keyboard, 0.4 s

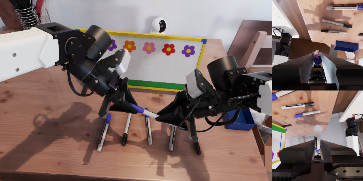R 73 412 264, -86 52 3, -14 -18 -97, 12. L 4 395 277, 72 66 -22, 13 18 97, 15. Camera 586, 2 76 65, 100 -3 0

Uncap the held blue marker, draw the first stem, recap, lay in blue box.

R> d9 f11 w3 e2 l3 x12 L> a8 f1 w5 i1 q1 j1 x15
